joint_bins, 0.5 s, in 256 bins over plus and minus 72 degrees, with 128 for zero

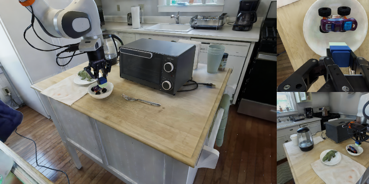R joints -9 8 4 -138 -3 146 105, 498 -46 98, 0 0 -100, 96 -29 1, 33. Camera 26 -559 442, 71 46 -53, 51 -86 -6

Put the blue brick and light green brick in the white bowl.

128 137 128 128 126 136 125 0
